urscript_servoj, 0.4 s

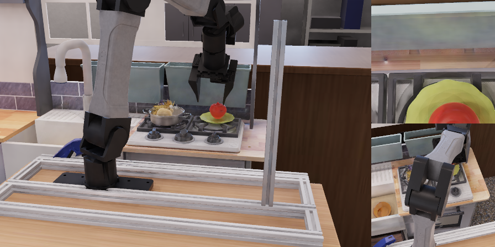R joints -31 103 81 -43 -18 -26, 354 -174 89, 50 5 -87, -1 -100 -7, 66. Camera -677 -299 379, 93 17 -33, 18 -98 0
servoj([-0.5400, 1.8000, 1.4054, -0.7474, -0.3063, -0.4477])
rq_move(28)

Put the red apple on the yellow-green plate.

servoj([-0.6192, 1.5651, 1.3053, -0.7978, -0.3474, -0.5234])
rq_move(27)
